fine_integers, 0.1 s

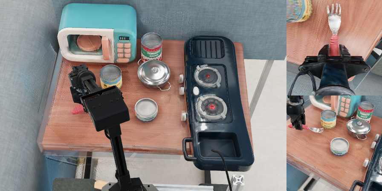R 279 151 45, 2 0 -100, -92 -40 -1, 23. Camera -374 -77 1102, 55 6 -83, 11 -99 0
27876,15079,4519,-26226,17116,-191,2265

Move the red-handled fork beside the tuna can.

28380,11722,4276,-27367,15398,-119,0
